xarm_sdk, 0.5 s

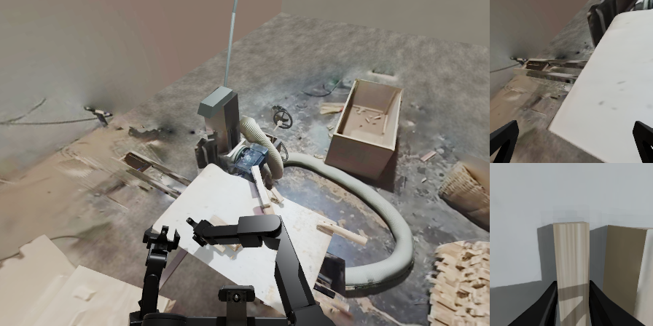R 436 176 19, 23 4 -97, 79 -60 16, 27. L 420 352 134, 94 14 -31, 1 -92 -39, 99. Camera -57 -37 1117, 66 2 -75, 1 -100 -2
right.set_servo_cartesian([435.9, 175.9, 19.2, 170.9, -9.8, 54.4])
right.set_gripper_position(227)
left.set_servo_cartesian([419.7, 351.7, 134.2, -128.3, -59.8, -47.0])
left.set_gripper_position(843)

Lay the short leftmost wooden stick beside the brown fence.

right.set_servo_cartesian([454.7, 151.9, 93.6, 171.0, -9.9, 50.9])
right.set_gripper_position(86)
left.set_servo_cartesian([419.8, 351.6, 134.2, -128.3, -59.8, -47.0])
left.set_gripper_position(842)
